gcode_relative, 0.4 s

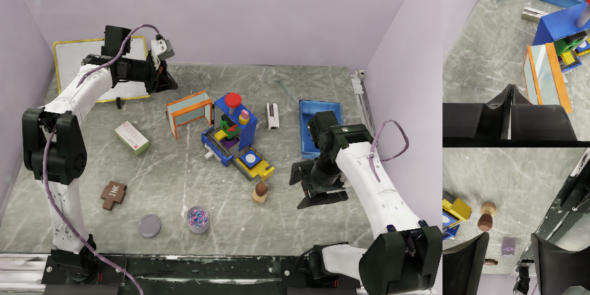R 171 -244 147, -2 -2 -100, -98 -21 2, 63. L 484 99 196, 29 -87 -41, -95 -32 1, 0. Camera -175 -14 938, 52 -3 -86, 1 -100 4

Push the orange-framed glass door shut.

T1 G91 G1 X0.0 Y0.0 Z0.0 A0.0 B0.0 C0.0 S63.6
T2 G91 G1 X-14.9 Y12.8 Z-36.3 A-4.5 B-1.6 C-5.2 S0.0
